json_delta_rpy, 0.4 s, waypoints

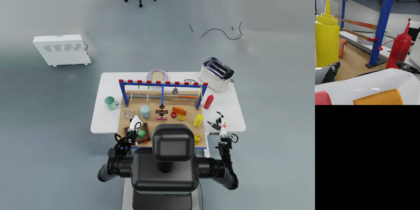R 440 -378 102, 69 73 4, 71 -68 18, 95, tips -47 91 189, -47 207 191, -51 123 149, -71 125 142, -93 128 136. L 327 212 120, 10 24 -97, 92 -40 -1, 73, tips -1 118 174, 0 211 181, 17 140 131, 32 150 122, 53 158 115. Camera -172 33 1299, 51 1 -86, 3 -100 0

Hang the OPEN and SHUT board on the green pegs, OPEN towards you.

{"left": {"position": {"x": -6.1, "y": -13.0, "z": -30.8}, "rotation": {"roll": 0.0, "pitch": 0.3, "yaw": 0.0}, "grip": 0.76, "thumb": {"thumb_x": 0.0, "thumb_y": -0.1, "thumb_z": 0.0}, "index": {"index_x": 0.0, "index_y": 0.1, "index_z": 0.0}}}
